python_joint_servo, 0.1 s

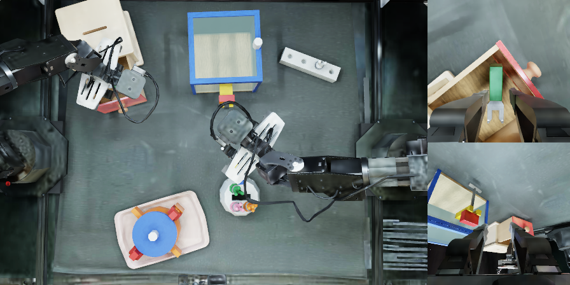R joints 4 -2 27 -41 41 69, 56 -38 153, 40 50 -77, -79 61 -1, 30. L joints 41 -6 38 -11 55 66, 169 226 86, -8 -16 -98, -94 35 2, 23. Camera 0 -2 870, 5 0 -100, 1 -100 0
right.servo_j([0.071, -0.035, 0.466, -0.723, 0.715, 1.202])
right.gripper.move(0.030)
left.servo_j([0.707, -0.112, 0.658, -0.195, 0.955, 1.157])
left.gripper.move(0.023)

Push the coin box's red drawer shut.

right.servo_j([-0.104, -0.080, 0.510, -0.456, 0.511, 0.702])
right.gripper.move(0.029)
left.servo_j([0.687, -0.203, 0.609, -0.168, 1.034, 1.039])
